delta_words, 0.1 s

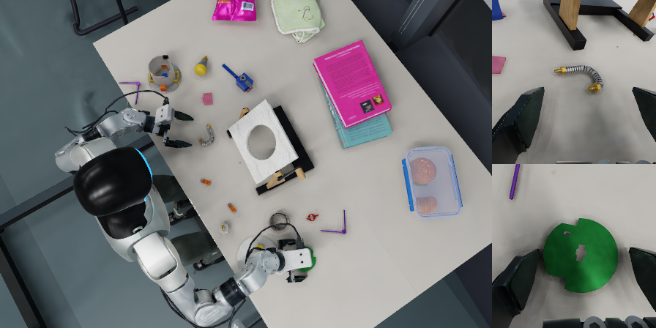R 160 1216 17, 71 70 6, 9 -1 -100, 83. L -170 1191 390, 92 37 -8, 0 -21 -98, 83. Camera 1229, 0 97 24, 100 0 0

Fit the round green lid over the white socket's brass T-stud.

R right 1 down 2 away 3 tipaway 0 open 1 L right 0
